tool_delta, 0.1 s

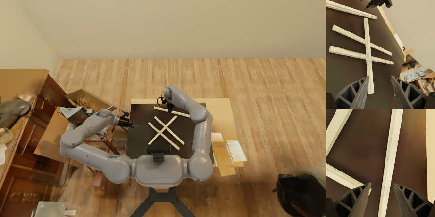R 53 1257 678, 4 100 1, 17 -2 99, 32. L -189 1177 491, 86 51 -6, 41 -75 -52, 33. Camera 1392, -1 88 48, 100 1 0

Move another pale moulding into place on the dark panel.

R522460506497493472501 L500500500500500500501
